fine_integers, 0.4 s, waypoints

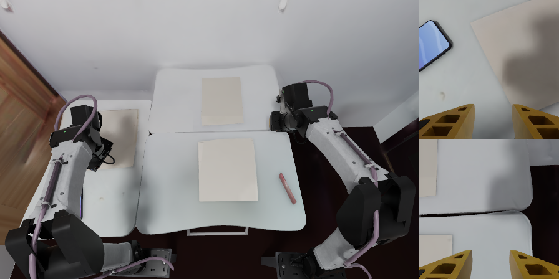R 454 -199 137, 51 0 -86, 2 -100 1, 29. L 298 425 145, 15 40 -90, 94 -34 0, 30. Camera 29 35 802, 47 2 -88, 3 -100 -1
45418,-19864,13700,30272,311,8215,2911,29815,42455,14538,-23241,-16307,-5256,2976

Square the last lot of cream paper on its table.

44159,-20100,14172,30293,338,8135,2990,29801,42465,14548,-23222,-16322,-5263,2990
